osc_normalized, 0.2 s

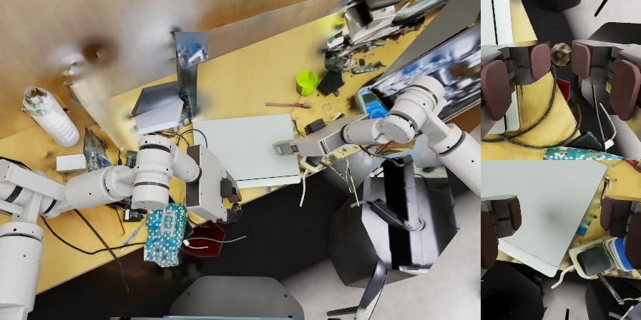R 588 -162 114, 34 34 -88, 51 -85 -13, 101. L 390 2 79, 0 -34 -94, -100 -2 1, 25. Camera 73 -18 1241, 37 1 -93, 2 -100 0

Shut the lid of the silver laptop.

[0.078, -0.221, 0.137, -0.060, 0.043, -0.004, -1.00, 0.000, 0.000, 0.000, 0.000, 0.000, 0.000, 0.52]
